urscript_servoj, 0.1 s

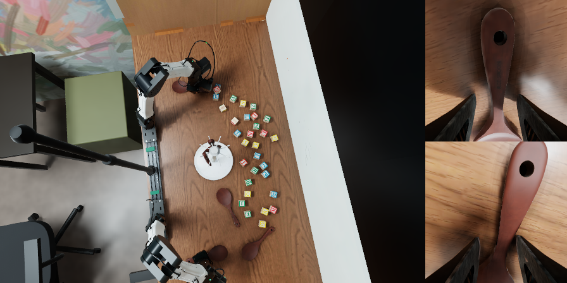R joints -45 107 59 -45 3 114, 195 -470 14, -9 -1 -100, -33 94 2, 41. L joints 31 112 66 -45 0 50, 279 427 14, -1 0 -100, -30 -95 0, 49. Camera 299 -120 1261, 3 18 -98, 99 -15 0
servoj([-0.7921, 1.8692, 1.0293, -0.7889, 0.0515, 1.9937]) # right
rq_move(143) # right
servoj([0.5365, 1.9548, 1.1535, -0.7816, 0.0040, 0.8726]) # left
rq_move(119) # left

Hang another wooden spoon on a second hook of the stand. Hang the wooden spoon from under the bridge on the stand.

servoj([-0.7921, 1.8765, 1.0353, -0.7920, 0.0568, 1.9952]) # right
rq_move(255) # right
servoj([0.5393, 1.9572, 1.1586, -0.7888, 0.0100, 0.8755]) # left
rq_move(229) # left
